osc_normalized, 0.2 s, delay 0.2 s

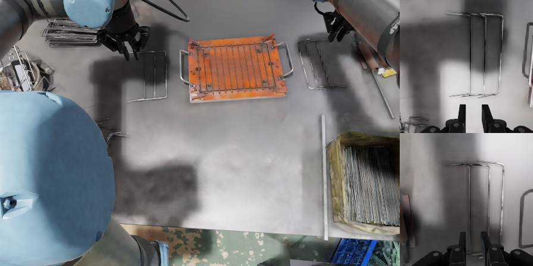R 710 -339 111, -1 0 -100, -15 99 0, 21. L 561 253 165, -1 0 -100, 16 -99 0, 22. Camera 78 4 750, 40 6 -91, 8 -100 -3

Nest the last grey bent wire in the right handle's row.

[0.079, 0.011, 0.040, 0.000, -0.004, 0.000, 0.50, 0.000, 0.000, 0.000, 0.000, 0.000, 0.000, 0.50]
